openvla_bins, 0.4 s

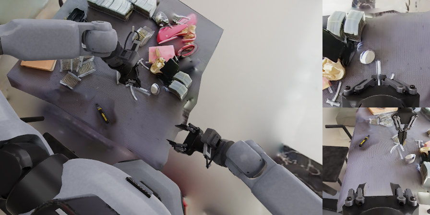R 40 91 879, -60 -16 78, 53 -82 24, 57. L -85 -81 984, 31 41 86, -45 86 -26, 5. Camera 970, 0 -28 -96

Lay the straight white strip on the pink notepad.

128 128 128 128 128 128 164 130 124 126 128 127 132 0
